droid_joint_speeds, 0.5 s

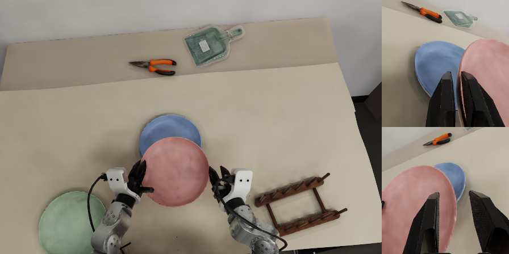R joints -22 -17 -12 -36 85 61 -47, 332 -107 151, 89 29 -36, 11 -89 -44, 28. L joints -20 10 5 -21 -39 47 9, 371 91 110, 91 -32 -25, -19 -88 43, 5. Camera 71 -33 1015, 41 -1 -91, -4 -100 0

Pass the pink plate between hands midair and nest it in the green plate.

[0.02, 0.16, 0.36, 0.38, -0.80, -0.34, 0.57, 0.65, 0.00, 0.00, 0.00, 0.00, 0.00, 0.00, 0.00, 1.00]
